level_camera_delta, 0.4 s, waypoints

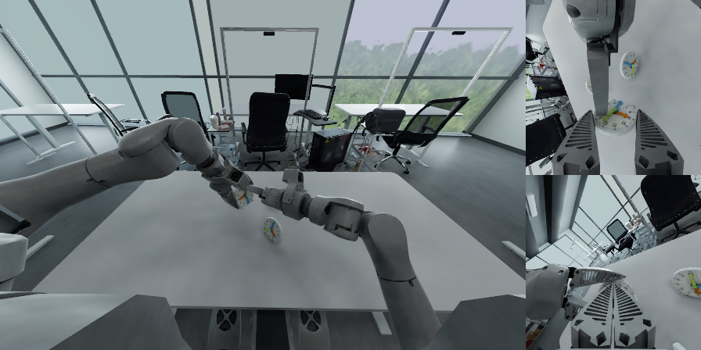R -52 383 435, -70 31 64, 64 68 37, 0. L -77 412 433, 29 88 37, -47 47 -75, 99. Base. Camera 576, 0 59 81, 100 0 0

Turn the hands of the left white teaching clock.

R499498499499500501500 L500500499499500500470 B499501500
